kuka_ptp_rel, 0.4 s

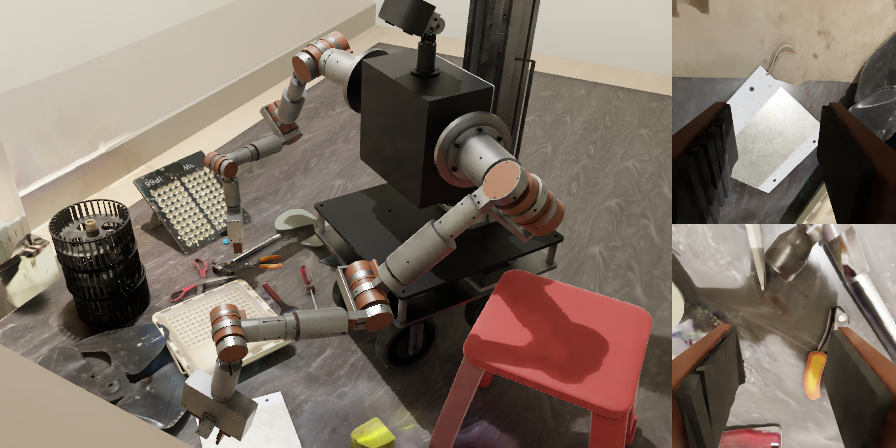R joints -105 54 96 -109 39 93 40, 422 -466 129, -1 1 -100, -37 -93 -1, 36. L joints -133 -100 80 -59 1 89 -47, 761 294 256, 16 -23 -96, 58 -76 28, 35. Torso joints 11. Base. Camera 948 1195 1386, -39 -73 -56, -88 47 0

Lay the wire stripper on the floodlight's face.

R: PTP_REL {A1 -7.24, A2 0.66, A3 0.23, A4 -3.09, A5 -2.39, A6 -4.95, A7 1.55}
R: GRIP(35.5)
L: GRIP(35.0)
SET_base({forward 0.0, left 0.0, turn_left 0.19})
